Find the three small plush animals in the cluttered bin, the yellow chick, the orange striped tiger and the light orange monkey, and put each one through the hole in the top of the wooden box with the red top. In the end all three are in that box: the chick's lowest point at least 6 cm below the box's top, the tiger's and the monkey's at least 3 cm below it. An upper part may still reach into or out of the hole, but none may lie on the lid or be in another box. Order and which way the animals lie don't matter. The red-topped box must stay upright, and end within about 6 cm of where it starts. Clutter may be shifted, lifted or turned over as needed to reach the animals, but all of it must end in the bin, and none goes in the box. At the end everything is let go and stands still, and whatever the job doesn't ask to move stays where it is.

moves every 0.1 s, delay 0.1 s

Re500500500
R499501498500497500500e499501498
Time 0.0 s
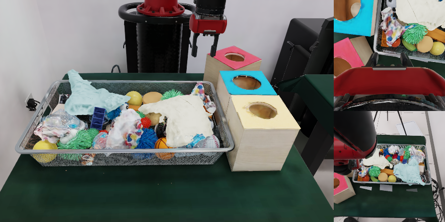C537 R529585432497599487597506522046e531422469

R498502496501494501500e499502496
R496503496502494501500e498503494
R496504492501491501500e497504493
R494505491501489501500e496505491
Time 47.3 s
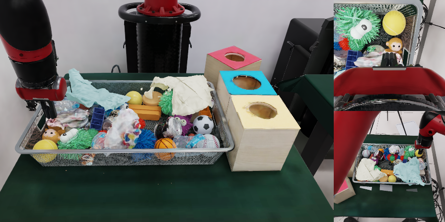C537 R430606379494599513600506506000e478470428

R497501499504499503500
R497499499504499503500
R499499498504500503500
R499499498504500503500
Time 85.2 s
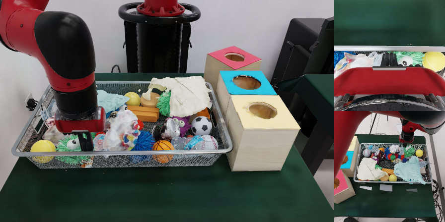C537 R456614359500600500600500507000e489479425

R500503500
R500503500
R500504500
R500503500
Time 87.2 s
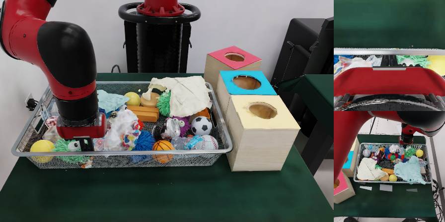C537 R456618359500600500600500507000e489482424

R496501500
R496501500
R495501500
R496502500
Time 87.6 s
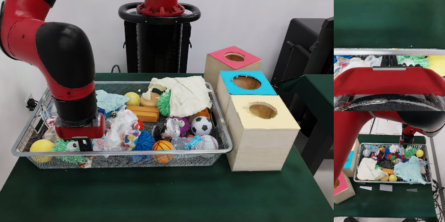C537 R455619359500600500600500507000e488482424

R496501500
R496501500
R495501499
R495501500
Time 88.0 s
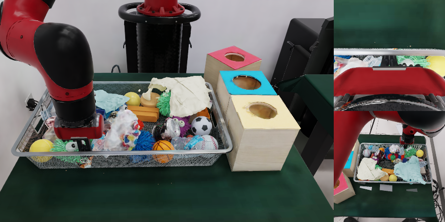C537 R454619360500600500600500507000e488483424

R495500500
R495500499
R495500499
R495500500
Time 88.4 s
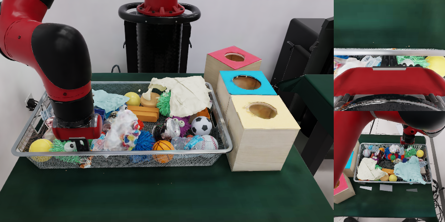C537 R453619359500600500600500507000e487483424

R495500500
R495500500
R495500500
R494500500
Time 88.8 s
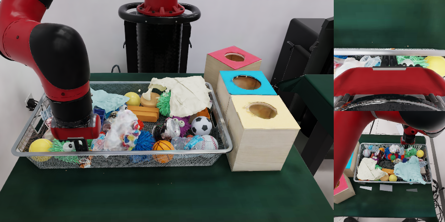C537 R453619359500600500600500507000e486483424

R494501500
R494501501
R494500501
R494500501
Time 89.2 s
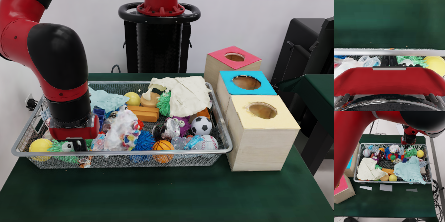C537 R452619359500600500600500507000e486483424

R493500501
R493500502
R493500502
R500500500
R500500500
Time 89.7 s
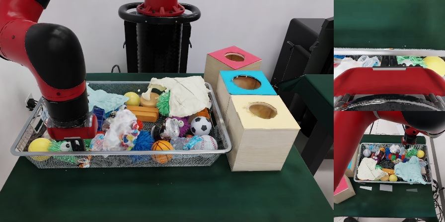C537 R451619360501600500600499507000e485483424

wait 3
R499500501
R499500502
R500500503
R500500504
R500501504
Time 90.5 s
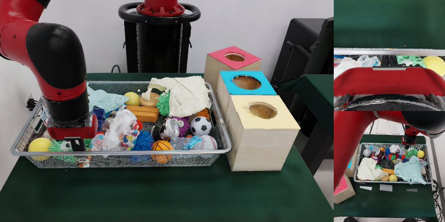C537 R451619360500600500600500507000e485483424

R500501504
R499501505
R499501505
R499501505
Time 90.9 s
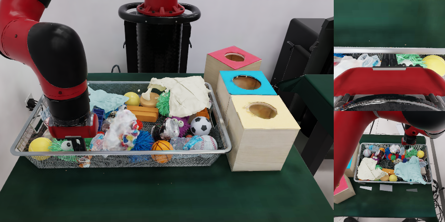C537 R451619361500600500600500507000e485482424

R499501505
R498501505500499500500
R498501505
R497501505
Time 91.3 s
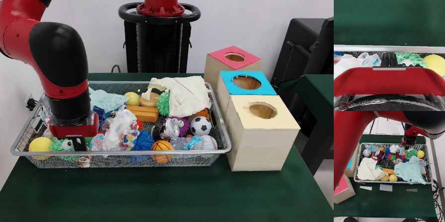C537 R451620361500600499600500508000e485481424

R497501505
R497501506
R496501506
R496501506
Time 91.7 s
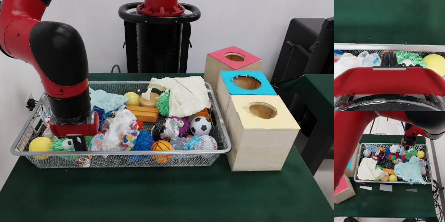C537 R451620362500600499600500508000e484481424

R496501506
R496501506
R496501506
R496501506
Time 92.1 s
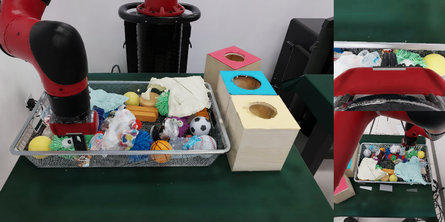C537 R451620363500600499600500508000e484480425

R496501505
R496501505
R496501505
R495500505
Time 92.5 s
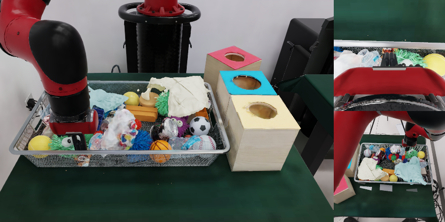C537 R450620364500600499600500508000e483480425

R495500505501501500500
R495501505
R495501505
R495501505
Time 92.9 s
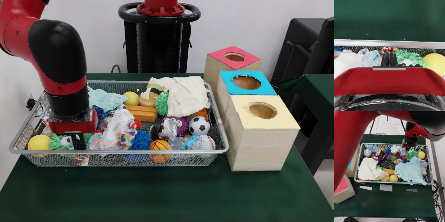C537 R450620364500600499600500507000e483479425

R495501506501502500500
R495500506
R494500506
R494500505
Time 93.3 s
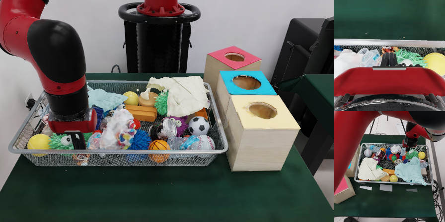C537 R449620365500600500600500506000e483479425

R494501504
R494501504500502501500
R494500505
R495500506500502500500
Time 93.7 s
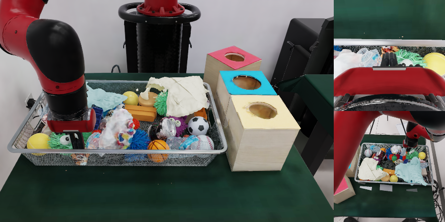C537 R448620366500600499600500505000e482479425

R495500505
R494500504501502500500
R495501504
R495501504500502500500
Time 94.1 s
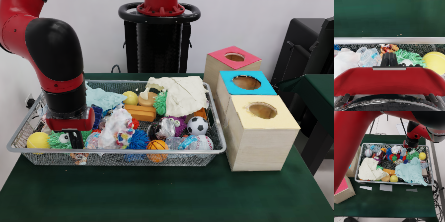C537 R447619366500600500600500503000e482478425

R495501504
R495501505501502500500
R496500504
R497500503
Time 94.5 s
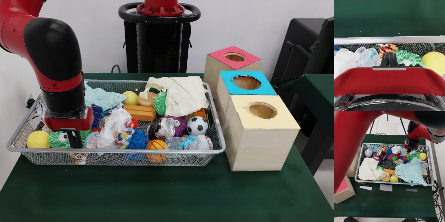C537 R446620367500600499600500501000e481478425

R498501502
R498501502
R498501502
R498500502
R498500502
R499500502
R499500502
R499500502
R499500502
R499500502
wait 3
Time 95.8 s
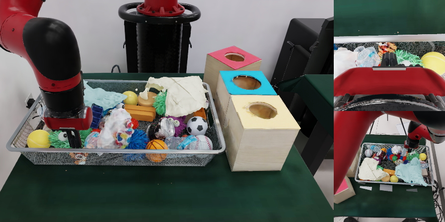C537 R446620368500600500600500500000e481478425

hold
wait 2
R500500499500501500540
R501501497500502500540
R500501496500502500535
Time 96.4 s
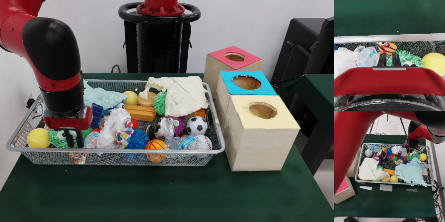C537 R446620368500600500600500499020e481478425

R501501496500501500516
R503501496499501500505
R504501495
R504500495
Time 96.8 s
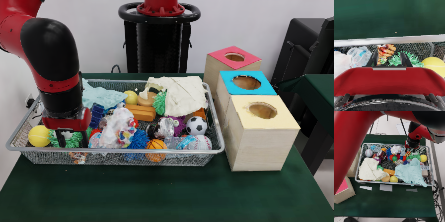C537 R445620367500600500600500497045e481479425

R505500495500501500500
R505500494
R505501493500501500500
R505501493
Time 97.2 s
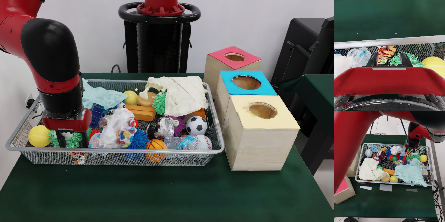C537 R445620367499600501600501495045e482480425

R505500494
R504500495
R504500496
R504500496
R504500496
R504500496
R504500496
R503500497
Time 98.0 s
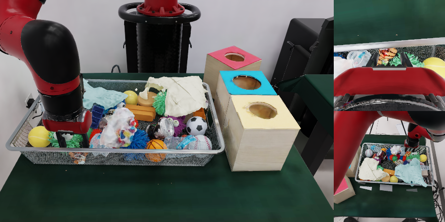C537 R446620366499600501600501495045e483481425

R502500498
hold
hold
hold
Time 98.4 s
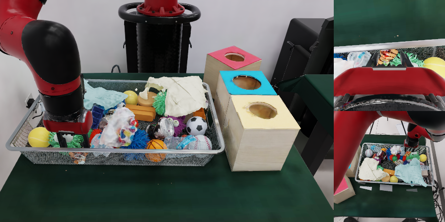C537 R446620365500600501600501495045e483481425

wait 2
R500501500
R500502500499501500500
R500502500
R500503503
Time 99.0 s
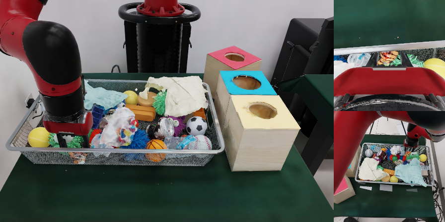C537 R447620365499600499600501494045e483481424

R499503502
R499503502
R499503502
R498503501
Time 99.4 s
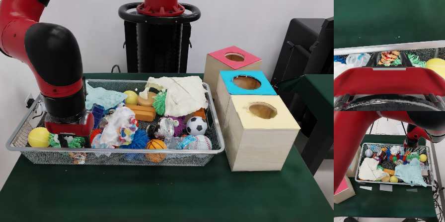C537 R447621365500600499600500494045e483482424

R498503501
R498503501501501500500
R498502501
R498502501
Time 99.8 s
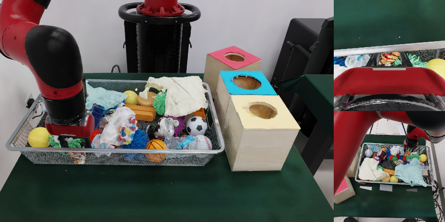C537 R447623365500600500600500493045e483483424

R499502502
R499503502
R499503501500501500500
R499502501
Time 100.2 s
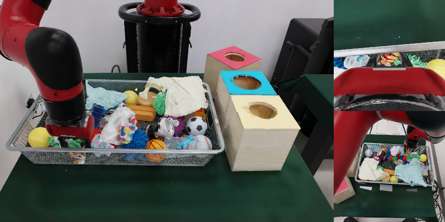C537 R447623365500600500600500493045e483483424

R498502501
R498502501
R499503501
R499503501
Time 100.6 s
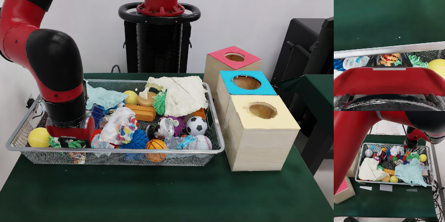C537 R447624365500600500600500493045e483484424

R499503501
R498503501
R498502501
R498502501
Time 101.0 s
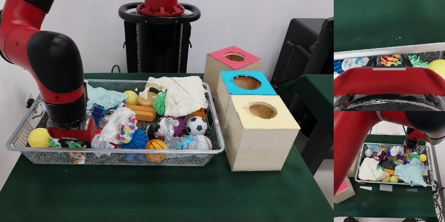C537 R447625365500600500600500493045e483485424

R498503501500501500500
R498503501
R498503501
R498503501
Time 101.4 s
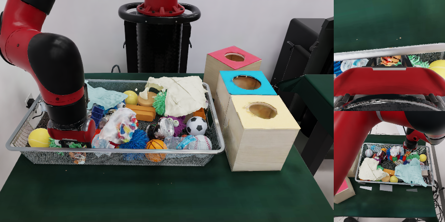C537 R447626365500600500600500492045e483486424

R498503501
R498503501500501500500
R498503501
R498502502
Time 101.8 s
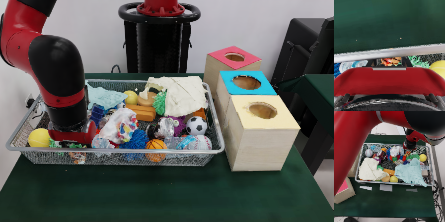C537 R447627365500600500600500492045e483486423

R498501501
R498500501
R498500502
R498500501
R498500501
R498500502
R498500501
R498500501
R498500502
R498500501
R498500501
R498500502
R498500502
R498500501
R498500502
R498500502
R498500502
R498500502
R498500502
R498500501
hold
